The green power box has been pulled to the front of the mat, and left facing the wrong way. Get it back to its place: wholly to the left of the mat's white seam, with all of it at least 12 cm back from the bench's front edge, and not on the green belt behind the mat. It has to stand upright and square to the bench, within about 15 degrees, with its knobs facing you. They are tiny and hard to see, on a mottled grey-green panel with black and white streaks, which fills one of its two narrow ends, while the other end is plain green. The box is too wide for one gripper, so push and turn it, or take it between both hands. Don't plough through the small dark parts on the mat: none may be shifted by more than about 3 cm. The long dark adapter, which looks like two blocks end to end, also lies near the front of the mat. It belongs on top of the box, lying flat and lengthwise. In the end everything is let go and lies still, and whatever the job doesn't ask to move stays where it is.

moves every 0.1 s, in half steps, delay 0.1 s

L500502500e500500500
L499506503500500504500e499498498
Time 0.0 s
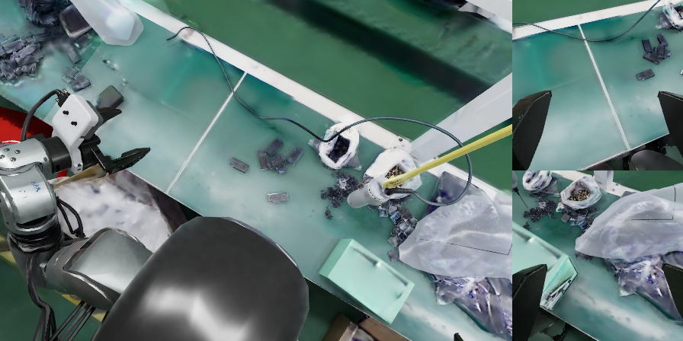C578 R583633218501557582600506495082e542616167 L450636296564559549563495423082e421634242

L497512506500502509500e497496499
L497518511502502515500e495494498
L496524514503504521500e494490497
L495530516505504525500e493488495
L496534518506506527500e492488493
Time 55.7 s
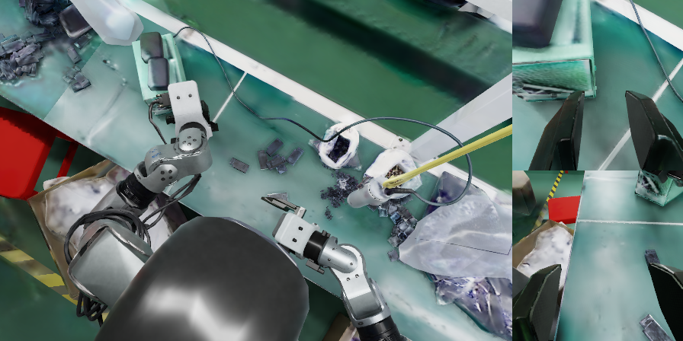C578 R499657263417533546548499588062e552633199 L468666321484560578598503518029e439645258

L511512519510492501500e531516494
L509506516510494501500
L503500517509496504493
L506502515507496501493
L507502517509496500500
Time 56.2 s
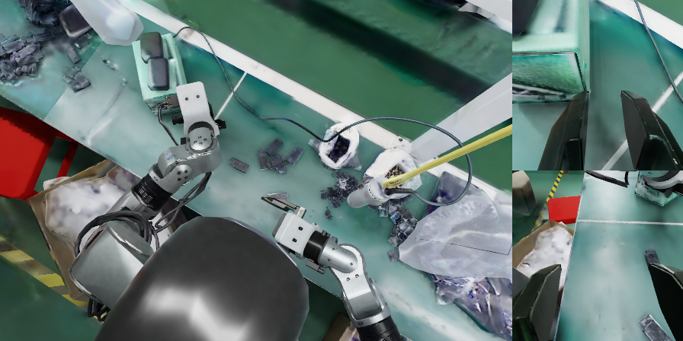C578 R499657263417533546548499588062e552633199 L469670324479558579597504523022e444647258

L507504517509496500500
L506500515507498501500
L508498514507498501500
L510498513506498499500
L510498513508498498500
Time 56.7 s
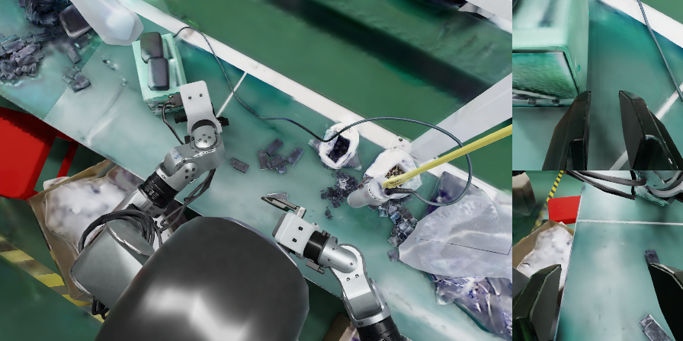C578 R499657263417533546548499588062e552633199 L469673326477556580597504525021e446648258

L507496512506498499500
L508494509507498501500
L508492509506500499495
L509494508506500499495
L509492511506500499500
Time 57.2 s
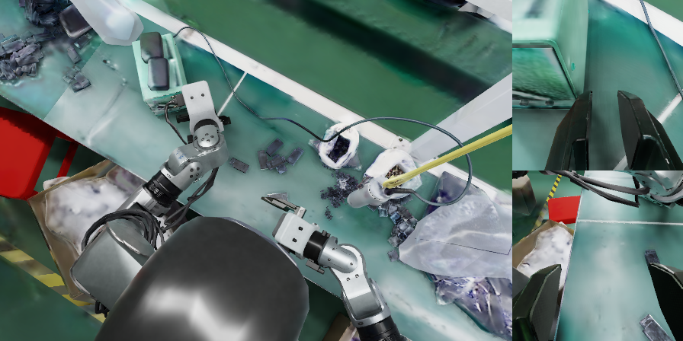C578 R499657263417533546548499588062e552633199 L469674327476555580596504527018e447648258

L509492511507498501500
L509494511507498501500
L508494509508498498500
L508494509508500498500
L510492510506500499500
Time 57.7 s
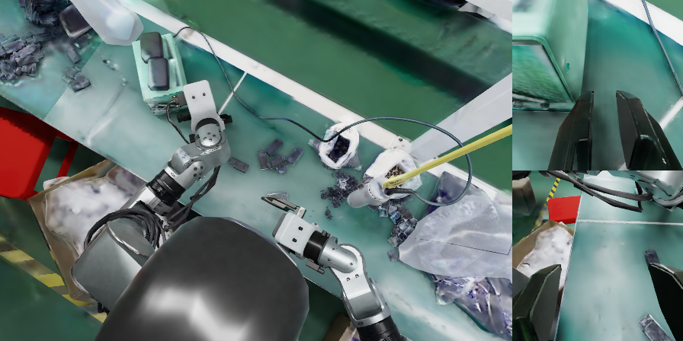C578 R499657263417533546548499588062e552633199 L469675329474554580596504528016e448648259

L510494510507500501500
L510494510506500499500
L509492508506500499500
L509488508506500499500
L508486507506500499500
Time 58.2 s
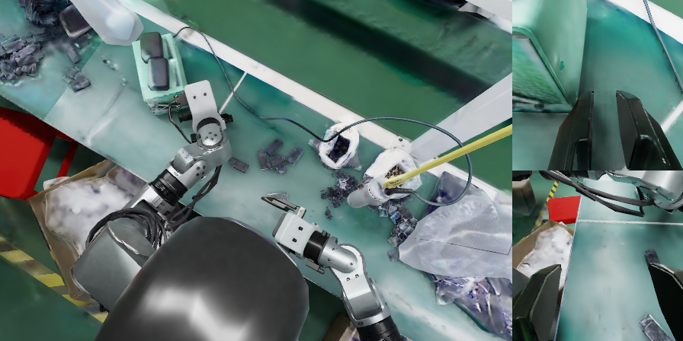C578 R499657263417533546548499588062e552633199 L469677329474554580596504529016e449648259

L510486506506500499500
L510486506506500499500
L510486506506502499500
L506490503
L504492502
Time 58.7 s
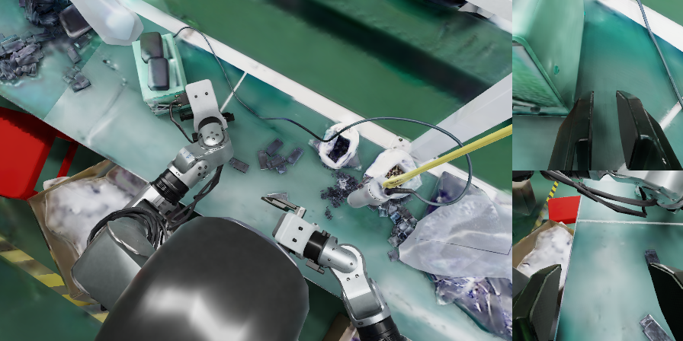C578 R499657263417533546548499588062e552633199 L470676330474552581596503529016e450648259

L501494502
L501496502
hold
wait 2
L491502508
L483506514
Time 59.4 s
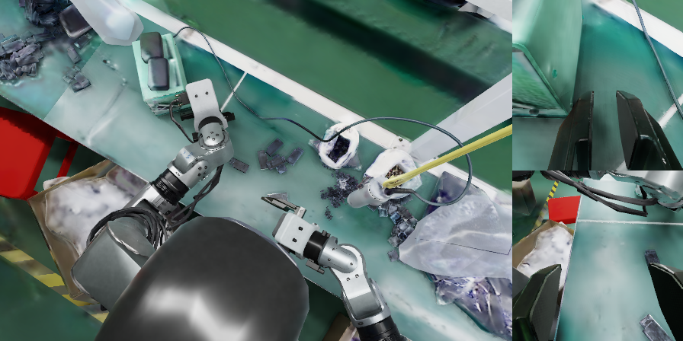C578 R499657263417533546548499588062e552633199 L471675330475551582596503528016e449648260

L474510519
L470510512
L466506505
L469504502
L459504493499504503500
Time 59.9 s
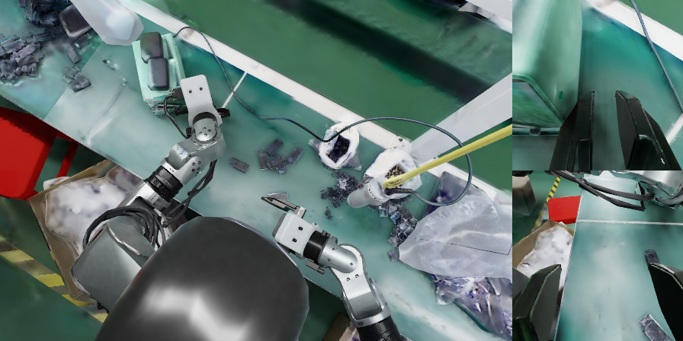C578 R499657263417533546548499588062e552633199 L469676333479551583597500524015e447647260

L449504487498512505500
L441502485498518505500
L445502488498520504500
L449498492499522503500
L448498493499522503500
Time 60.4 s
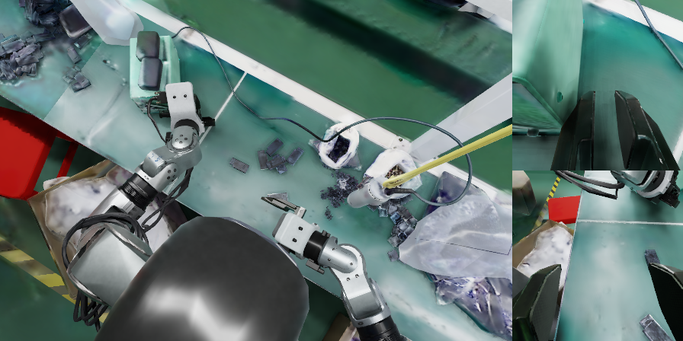C578 R499657263417533546548499588062e552633199 L463676330494552585600500507014e436644256

L446496494501522502500
L447496496501522502500
L445498497501522502500
L443498500499522503500
L440498504499520503500
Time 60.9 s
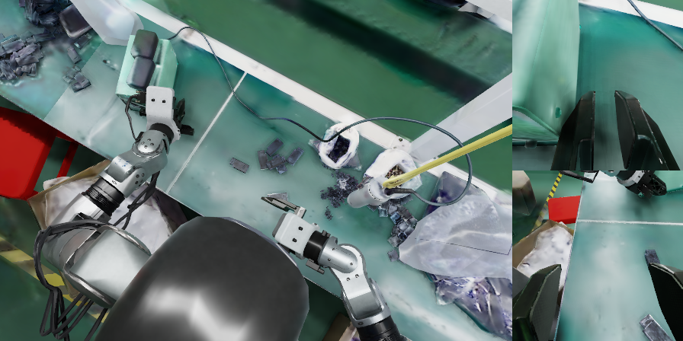C578 R499657263417533546548499588062e552633199 L458676328516552584598499481014e426637252

L437500506500520504500
L437498506502520503500
L433498508503520505500
L432498511503520505500
L433498512503520505500
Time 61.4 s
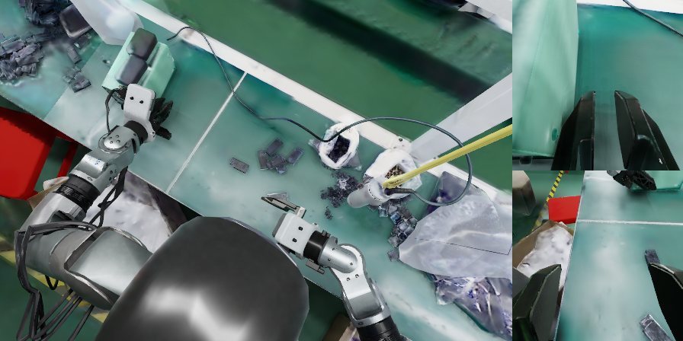C578 R499657263417533546548499588062e552633199 L451676327537551577591498458014e421631252

L454496503501508506500
L475496496501498506500
L487494493502494503500
L490488490501494502507
L492484482501494502507
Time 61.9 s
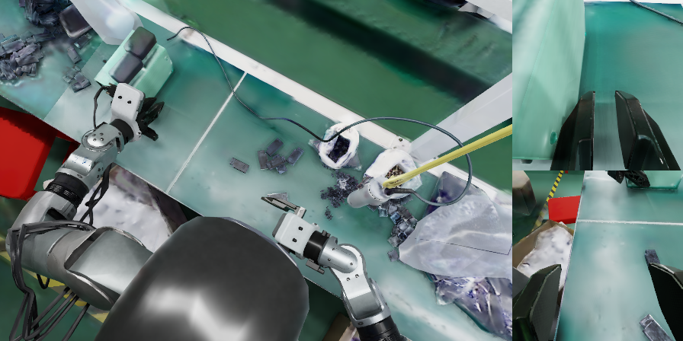C578 R499657263417533546548499588062e552633199 L447675326542552575587500451016e419629252

L494478478
L496478484
L489476485500496500512
L482474485500496500512
L479472484500496500506
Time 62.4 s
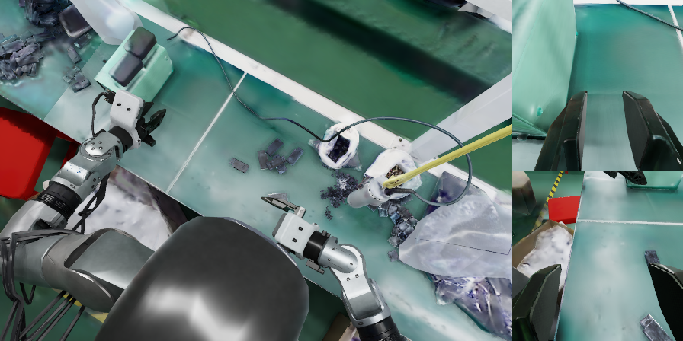C578 R499657263417533546548499588062e552633199 L448672321541552575588501452032e416625247

L479470484
L479470484
L482476489
L483476491500496500508
L481476488500496500508
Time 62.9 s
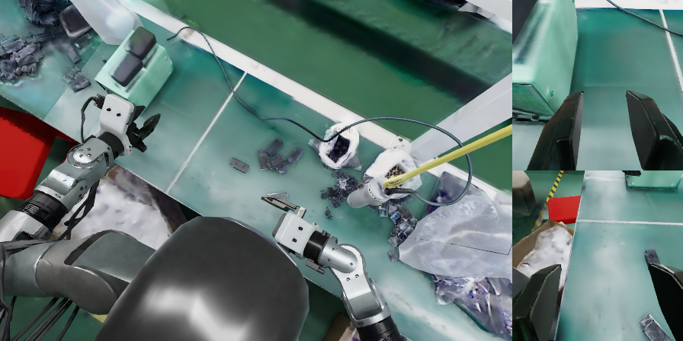C578 R499657263417533546548499588062e552633199 L446667317541552575588501452034e414621243

L478474482501496502505
L480474486
L484480493
L487488501
L485494502
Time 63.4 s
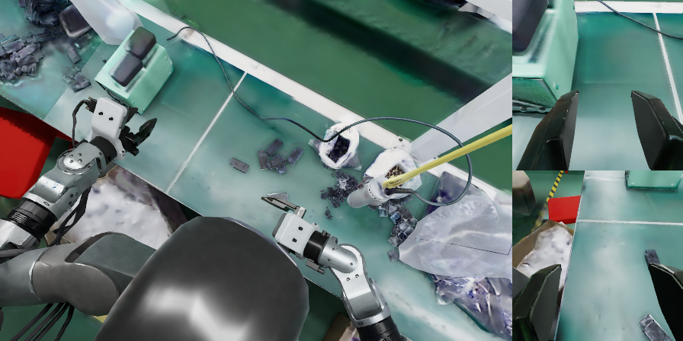C578 R499657263417533546548499588062e552633199 L445663314541551575587501451040e413617240

L483498503
L483498503
L484500500
L487500501
L491500500
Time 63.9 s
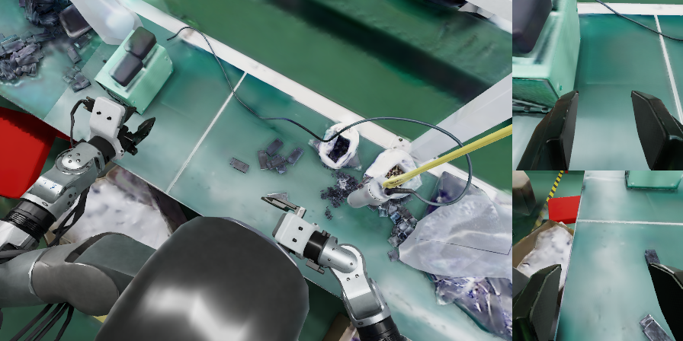C578 R499657263417533546548499588062e552633199 L444662314541551576588501452040e413617240

L494500501
hold
hold
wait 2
L489506501
L481514504502502499500
